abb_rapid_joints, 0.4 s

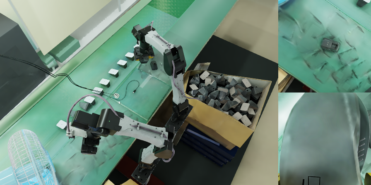R joints -22 114 104 -73 3 21, 375 -330 138, 9 -10 -99, -68 -73 1, 65. L joints 26 75 98 -84 -1 -9, 244 288 312, 42 22 -88, 56 -83 6, 93. Camera -103 396 1167, 30 -42 -86, -82 -57 0
T_ROB_R: MoveAbsJ [-21.6,113.7,103.5,-72.9,3.4,20.9], vmax, fine, tool0;
T_ROB_R: g_MoveTo 64.9;
T_ROB_L: MoveAbsJ [25.7,75.2,97.6,-84.1,-0.6,-9.3], vmax, fine, tool0;
T_ROB_L: g_MoveTo 93.1;

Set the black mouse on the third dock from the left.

T_ROB_R: MoveAbsJ [-31.1,112.5,97.5,-71.8,0.7,11.3], vmax, fine, tool0;
T_ROB_R: g_MoveTo 58.9;
T_ROB_L: g_MoveTo 93.7;
